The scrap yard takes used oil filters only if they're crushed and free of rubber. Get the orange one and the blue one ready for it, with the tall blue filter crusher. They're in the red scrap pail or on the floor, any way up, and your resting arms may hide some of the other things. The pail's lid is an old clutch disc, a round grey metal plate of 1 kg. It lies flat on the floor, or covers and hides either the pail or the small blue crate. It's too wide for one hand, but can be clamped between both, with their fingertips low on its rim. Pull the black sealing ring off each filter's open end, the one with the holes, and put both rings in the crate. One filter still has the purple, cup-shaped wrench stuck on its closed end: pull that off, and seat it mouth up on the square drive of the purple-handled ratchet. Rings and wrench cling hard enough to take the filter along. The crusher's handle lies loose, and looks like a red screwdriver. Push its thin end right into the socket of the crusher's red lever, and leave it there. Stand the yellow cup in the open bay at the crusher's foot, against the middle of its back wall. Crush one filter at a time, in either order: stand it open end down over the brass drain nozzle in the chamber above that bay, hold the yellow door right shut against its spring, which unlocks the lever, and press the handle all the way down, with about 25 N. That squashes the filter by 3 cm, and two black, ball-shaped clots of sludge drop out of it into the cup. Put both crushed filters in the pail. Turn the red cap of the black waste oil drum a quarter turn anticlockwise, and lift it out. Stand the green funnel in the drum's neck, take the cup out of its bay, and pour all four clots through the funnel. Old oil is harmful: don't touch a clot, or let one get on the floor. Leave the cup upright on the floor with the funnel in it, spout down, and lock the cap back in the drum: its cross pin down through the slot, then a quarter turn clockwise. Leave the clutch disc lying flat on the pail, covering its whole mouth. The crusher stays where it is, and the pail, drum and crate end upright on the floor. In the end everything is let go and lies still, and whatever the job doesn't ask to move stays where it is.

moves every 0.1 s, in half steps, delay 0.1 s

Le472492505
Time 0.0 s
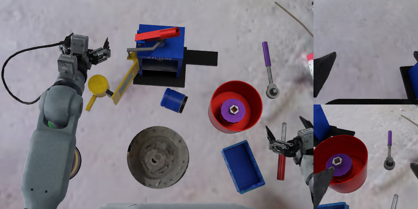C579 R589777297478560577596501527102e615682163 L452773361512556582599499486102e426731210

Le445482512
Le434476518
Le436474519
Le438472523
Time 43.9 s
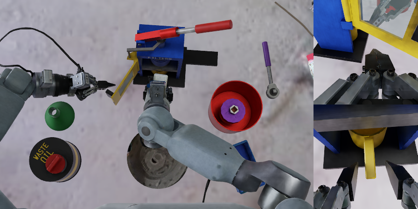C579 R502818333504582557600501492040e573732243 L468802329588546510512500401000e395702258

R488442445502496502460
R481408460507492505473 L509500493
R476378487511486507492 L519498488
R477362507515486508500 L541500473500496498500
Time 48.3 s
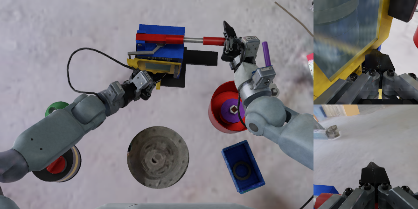C579 R547757363474526593595524520000e629697241 L508803339574545550556499417000e402715248

R509604471487502510500 L492490521
R505592471487500508500 L492490521
R505588471487500506500 L492490521
R505572471486500502500 L492490521
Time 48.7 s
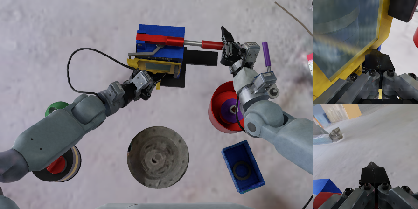C579 R547766363471523593591536520000e626702240 L508803339574545550556499417000e402715248

R507564471486500498500e494512485 L492490521
R507558471487500495500e496510484 L492490521
R507558471487500495500 L492490521
R507558471487500495500 L492490521
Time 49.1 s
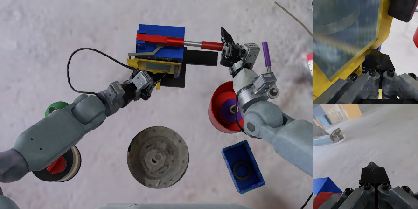C579 R547767363471523593591536520000e625703239 L508803339574545550556499417000e402715248

R507558471487500495500 L492490521
R507558471487500495500 L492490521
R507558471487500495500 L492490521
R507558471487500495500 L492490521
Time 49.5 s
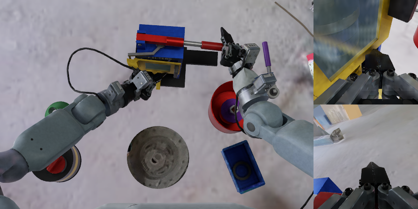C579 R547767363471523593591537520000e625703239 L508803339574545550556499417000e402715248

R505558471487500495500 L492490521
R505562471488500497500 L492490521
R503568472488500499500 L492490521
R505568471486500500500 L492490521
R505568471484500498500 L492490521
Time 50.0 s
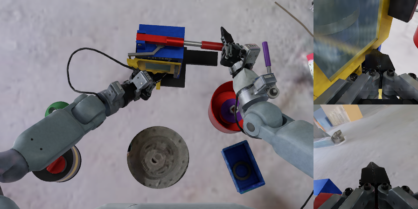C579 R547767363470521593590538520000e624704239 L508803339574545550556499417000e402715248

R500500500500500500500 L492490521
L492490521
R503502492 L492490521
R503504488 L492490521
